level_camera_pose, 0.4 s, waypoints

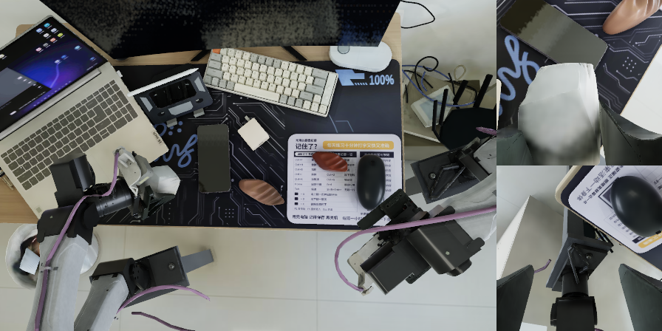R 216 847 5, 0 100 3, -63 -2 77, 86. L -284 878 83, 75 54 37, 54 -19 -82, 47. Camera 1724, -11 98 14, 99 12 0
R554712251500600503437498577086 L429719271575554537554481418047

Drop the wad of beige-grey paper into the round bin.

R554712251500600503437498577087 L405718268546565560588476459042
